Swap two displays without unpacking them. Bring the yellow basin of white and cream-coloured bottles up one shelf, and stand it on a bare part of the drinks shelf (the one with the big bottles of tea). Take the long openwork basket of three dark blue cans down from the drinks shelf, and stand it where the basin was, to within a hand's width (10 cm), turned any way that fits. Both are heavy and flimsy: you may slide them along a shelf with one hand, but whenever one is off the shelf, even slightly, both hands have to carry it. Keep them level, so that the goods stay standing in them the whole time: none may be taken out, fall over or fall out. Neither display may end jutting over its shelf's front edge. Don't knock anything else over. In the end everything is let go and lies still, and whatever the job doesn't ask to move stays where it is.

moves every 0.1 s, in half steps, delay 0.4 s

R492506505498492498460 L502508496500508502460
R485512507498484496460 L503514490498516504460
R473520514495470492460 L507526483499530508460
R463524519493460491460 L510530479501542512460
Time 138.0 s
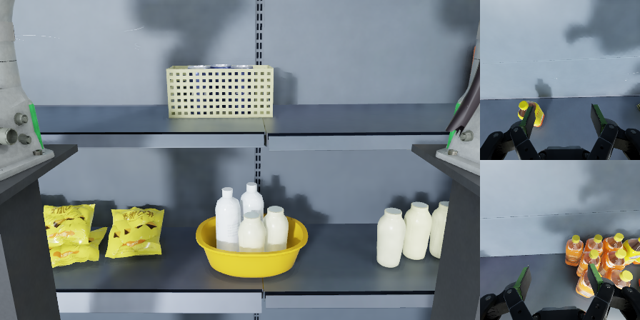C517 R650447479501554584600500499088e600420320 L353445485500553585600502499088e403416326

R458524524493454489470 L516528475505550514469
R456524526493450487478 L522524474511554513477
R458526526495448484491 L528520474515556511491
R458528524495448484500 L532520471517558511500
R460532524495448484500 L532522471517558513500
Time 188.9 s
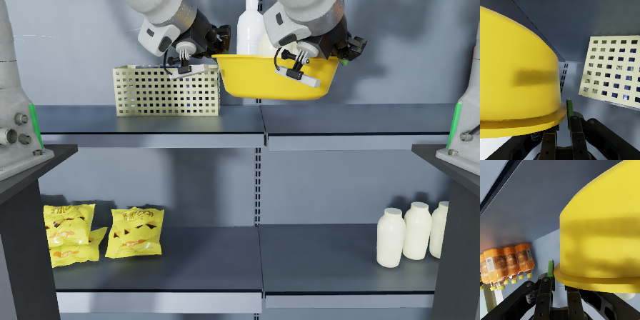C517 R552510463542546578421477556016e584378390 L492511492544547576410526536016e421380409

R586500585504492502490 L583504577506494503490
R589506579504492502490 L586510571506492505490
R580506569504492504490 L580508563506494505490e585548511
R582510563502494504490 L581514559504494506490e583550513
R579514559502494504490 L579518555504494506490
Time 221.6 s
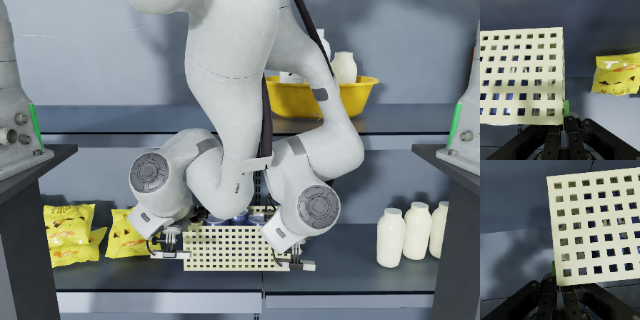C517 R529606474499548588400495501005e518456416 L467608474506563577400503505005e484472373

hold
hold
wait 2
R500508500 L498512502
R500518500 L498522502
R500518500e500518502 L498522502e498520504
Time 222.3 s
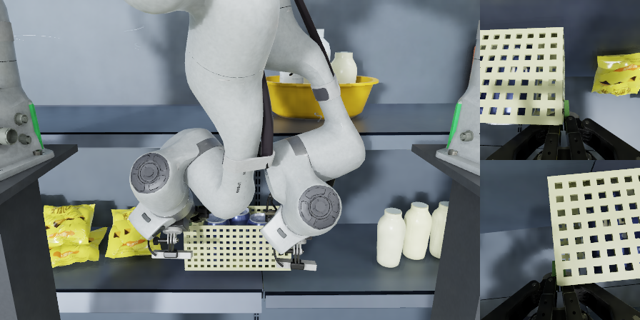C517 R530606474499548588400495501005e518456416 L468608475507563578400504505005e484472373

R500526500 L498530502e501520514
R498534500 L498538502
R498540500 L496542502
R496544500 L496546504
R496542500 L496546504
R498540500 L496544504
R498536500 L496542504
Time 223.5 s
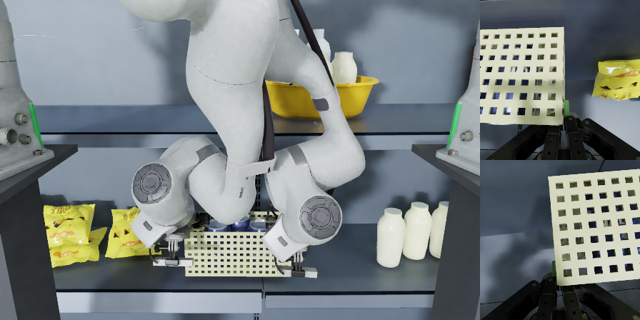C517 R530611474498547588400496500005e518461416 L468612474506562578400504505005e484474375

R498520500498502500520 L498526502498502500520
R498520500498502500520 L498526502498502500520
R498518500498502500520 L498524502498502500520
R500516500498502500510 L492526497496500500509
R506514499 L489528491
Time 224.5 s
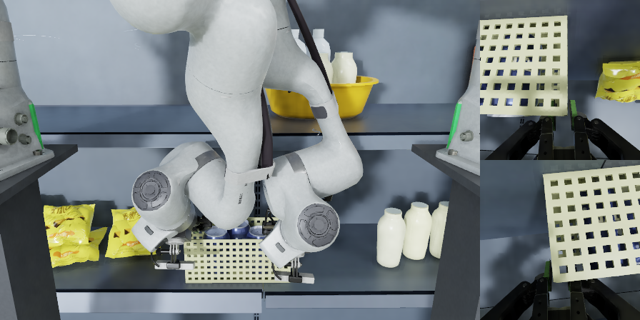C517 R529614474498547588400495500025e518464416 L469615476508561579400504507025e483478376

L502496496
R500488498 L502486498
R500478498 L502474500
R499462490 L501458492
R499446484 L501442486
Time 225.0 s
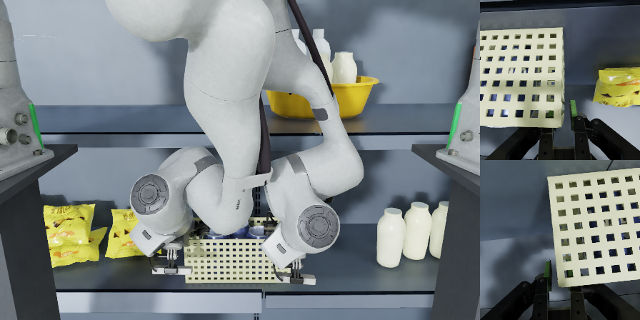C517 R530614474499548588400495501025e519464417 L467617475507563578400504505025e483479376

R499432464 L499428466
R500420448 L500418448
R504416427 L494416424e499404444
R511416417 L488418411e493402436
R514426425 L483428417
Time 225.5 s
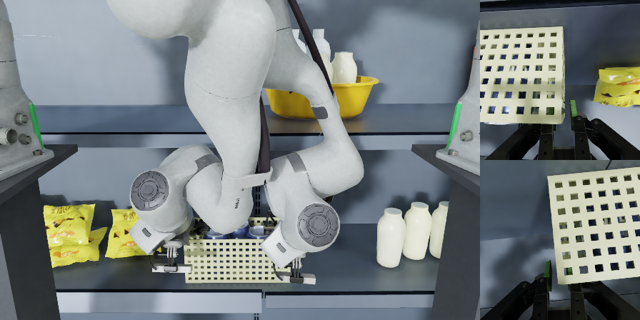C517 R530613473499548588400495501025e519462417 L468616474507564577400504505025e483477374

R518436430 L478436426506500499500
R519444442 L479442442508502501500
R520452452 L478448452510504501500
R519456460504502504500 L481452462510504501500
R515458469504504504500 L483454467510504501500
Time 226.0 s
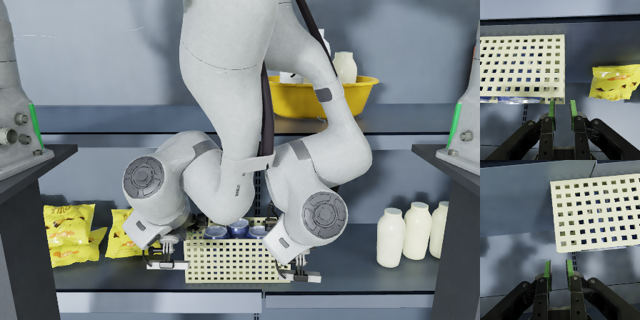C517 R530605460499550587400496501025e517455413 L467608461507566575400505504025e482468367

R512460479504504506500 L488458479508502501500
R510462481504504506500 L490460483508502501500
R510462481504502506500 L493460485508502501500
R510462479504502506500 L490460483508502501500
R512462477504502506500 L490460481508504501500
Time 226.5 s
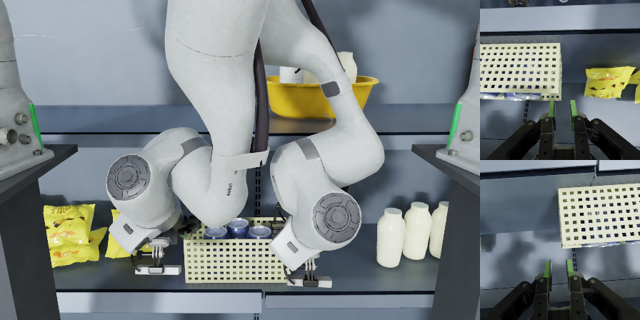C517 R532603453499550587400498500025e517453409 L464606454507566575400505505025e480463361

R512462477505502508500 L490460479508504501500
R509464483505502508500 L492462483510504501500
R507464489505502508500 L495462488510504501500
R505466494504502506500 L497464494510504501500
R506466496504504506500 L496464498508504501500
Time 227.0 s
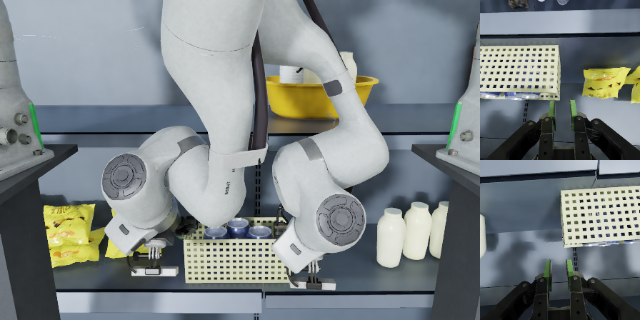C517 R533602450500549587400499500025e516452408 L463605451507566575400505504025e480462359

R506466496504504506500 L496464498508502501500
R504466496503502506500 L496466500508502501500
R502470496503500506500 L498468496506502501500
R502478496 L498476496
R502486500 L500486496
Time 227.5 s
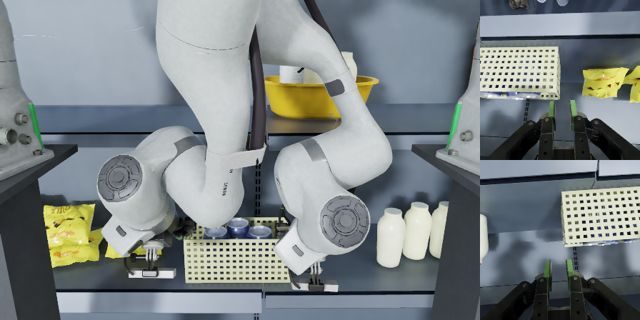C517 R534602449500549587400498501025e516452407 L463604450507565575400505505025e479461358

R500496502 L500496498
R501504506
R501508508 L500508502
R501508506 L500508504
R500508502 L500508504
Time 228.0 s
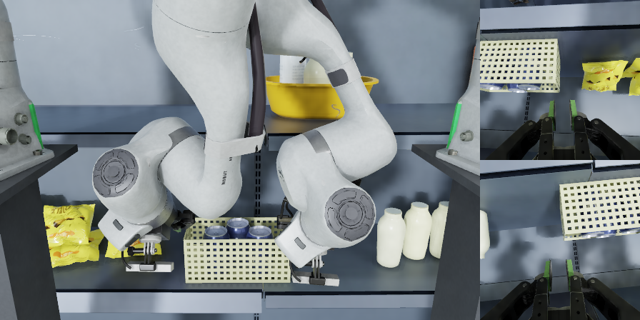C517 R534597447498548588400495501025e516448405 L462599449507563577400505506025e479457357

R500510500 L500508504
R500510498 L500508504
R500510498 L500508504
R500510498 L500508504
R500510498 L500508504
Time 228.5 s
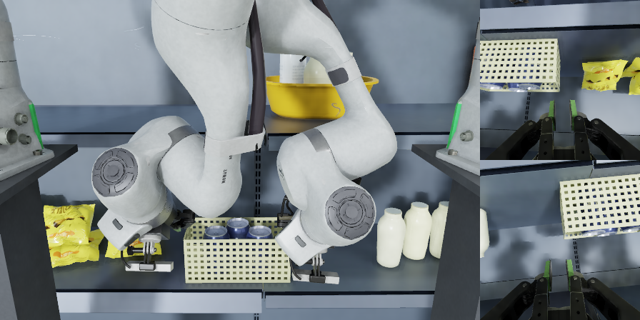C517 R534596448499547588400495501025e516448405 L462599449507563577400505506025e479457357

R500510498 L500508504
R500510498 L502508504
R502508500 L502506502
R502506500 L502504502
hold
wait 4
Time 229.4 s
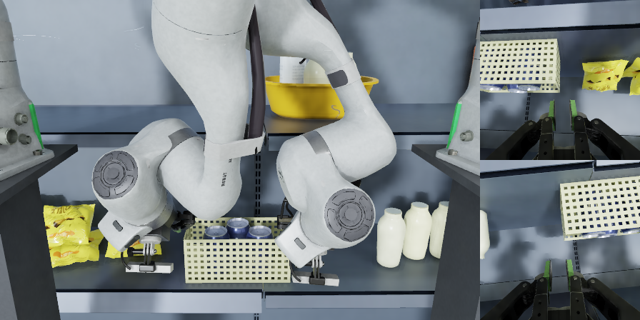C517 R534598448499548588400495501025e516449405 L462600450508563577400504506025e479458357

hold
hold
hold
hold
hold
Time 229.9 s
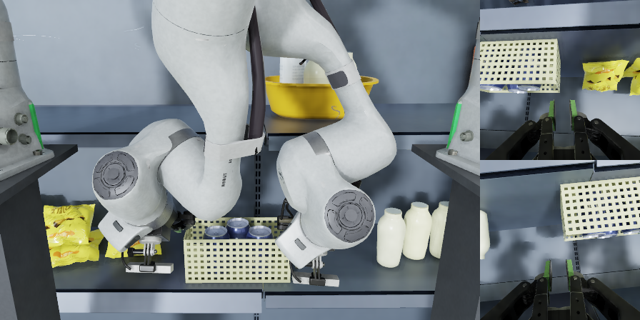C517 R534598448499548588400495501025e516449405 L462600450508563577400504506025e479458357

done
